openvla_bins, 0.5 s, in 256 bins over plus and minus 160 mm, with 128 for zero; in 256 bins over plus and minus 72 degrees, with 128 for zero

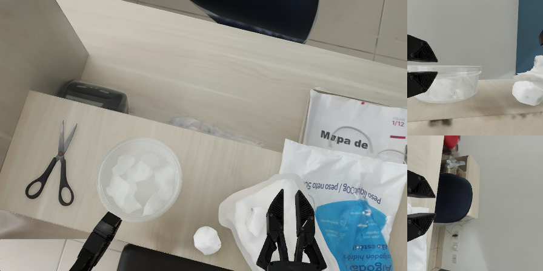R 143 106 765, 7 -86 51, 100 7 -2, 23. L -164 154 817, 49 -82 30, -5 31 95, 14. Camera 898, 0 -22 -98

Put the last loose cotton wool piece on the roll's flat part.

128 128 128 128 128 128 60 124 134 126 128 128 128 33
